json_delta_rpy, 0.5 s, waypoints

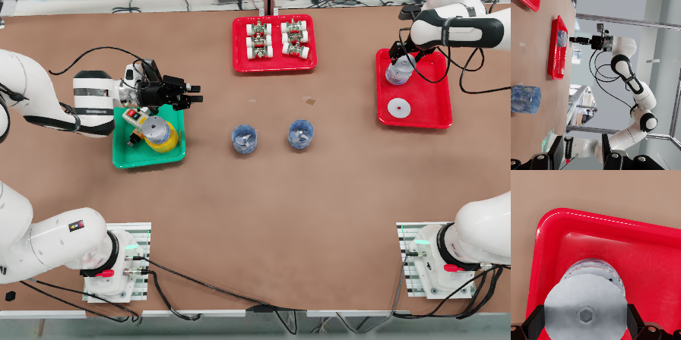R 647 -491 96, 0 -1 -100, 6 -100 1, 82. L 449 224 241, -3 -100 -1, 12 -1 99, 43. Camera -62 34 1051, 31 2 -95, -2 -100 -3

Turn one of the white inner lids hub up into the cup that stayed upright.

{"right": {"position": {"x": -55.2, "y": 104.4, "z": 104.8}, "rotation": {"roll": 0.8, "pitch": 0.1, "yaw": -0.5}, "grip": 0.84}, "left": {"position": {"x": 1.5, "y": -157.5, "z": -1.8}, "rotation": {"roll": -0.6, "pitch": 0.2, "yaw": 1.0}}}
